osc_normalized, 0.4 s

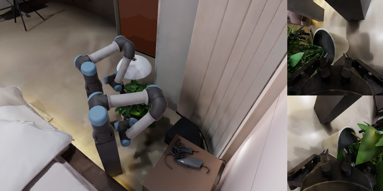R 258 34 225, 4 66 -75, 37 69 63, 53. L 277 334 225, 9 -61 -79, -19 76 -62, 52. Camera 45 -1008 1660, 22 66 -72, 95 -32 0

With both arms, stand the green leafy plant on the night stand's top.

[-0.012, 0.110, -0.100, 0.000, 0.000, 0.000, -0.25, 0.009, -0.070, -0.120, 0.000, 0.000, 0.000, -0.24]
